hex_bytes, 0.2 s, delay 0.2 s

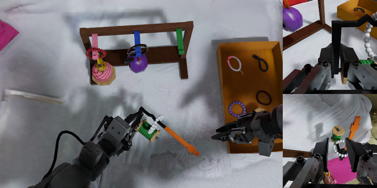R 200 989 220, -66 75 0, -51 -45 -73, 28. L -5 1055 289, 58 41 70, 77 -1 -63, 12. Camera 1229, 0 95 32, 100 0 0

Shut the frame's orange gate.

8297E77C584881B7C6B9684781E87786E7557C1FFF
